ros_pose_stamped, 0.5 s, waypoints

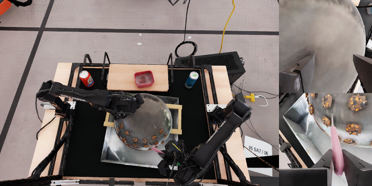R -228 -103 173, 26 67 -70, 68 -64 -36, 11. L -18 24 206, 25 -52 -82, 35 -74 57, 49. Camera -294 -9 1026, 40 2 -91, 3 -100 -1
right_pose: {position: {x: -0.2276, y: -0.1029, z: 0.1734}, orientation: {x: -0.870, y: -0.305, z: -0.253, w: 0.294}}
right_gripper: {position: 0.0112}
left_pose: {position: {x: -0.0181, y: 0.0239, z: 0.2061}, orientation: {x: 0.931, y: 0.208, z: 0.067, w: 0.293}}
left_gripper: {position: 0.0488}

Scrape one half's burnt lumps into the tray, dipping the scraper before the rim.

right_pose: {position: {x: -0.2330, y: -0.0958, z: 0.1957}, orientation: {x: -0.887, y: -0.287, z: -0.205, w: 0.299}}
right_gripper: {position: 0.0000}
left_pose: {position: {x: -0.0180, y: 0.0239, z: 0.2021}, orientation: {x: 0.934, y: 0.208, z: 0.067, w: 0.283}}
left_gripper: {position: 0.0497}
